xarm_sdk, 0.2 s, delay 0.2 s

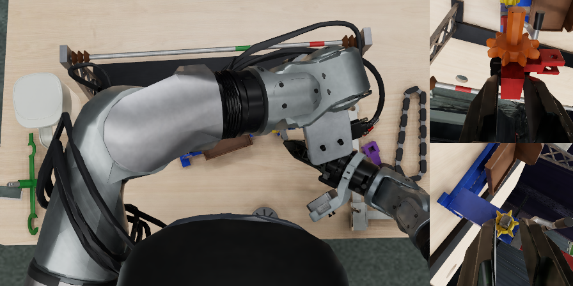R 248 -100 82, 48 80 -35, -18 48 86, 18. L 295 -74 233, 26 8 -96, -33 94 -1, 20. Camera 109 20 821, 18 0 -98, 2 -100 0
right.set_servo_cartesian([247.5, -100.0, 82.5, 112.4, 22.3, 158.0])
right.set_gripper_position(190)
left.set_servo_cartesian([294.8, -74.1, 232.9, -179.4, 15.7, -160.5])
left.set_gripper_position(208)

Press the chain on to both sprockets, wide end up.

right.set_servo_cartesian([251.0, -98.5, 81.5, 112.4, 21.8, 158.2])
right.set_gripper_position(185)
left.set_servo_cartesian([291.7, -75.1, 230.9, -179.9, 15.1, -161.8])
left.set_gripper_position(0)
